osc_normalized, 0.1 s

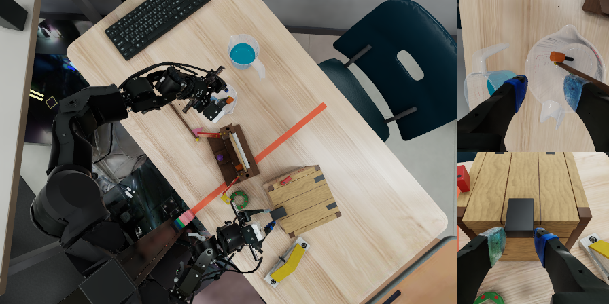R 269 -136 154, 89 -24 -38, -26 -97 0, 26. L 373 207 123, 48 -31 -82, -87 -7 -48, 36. Camera 251 21 1074, 4 5 -100, 78 -62 0

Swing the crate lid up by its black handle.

[0.000, 0.000, 0.000, 0.000, 0.000, 0.000, 0.57, 0.032, -0.034, 0.087, 0.028, -0.105, -0.003, 0.35]
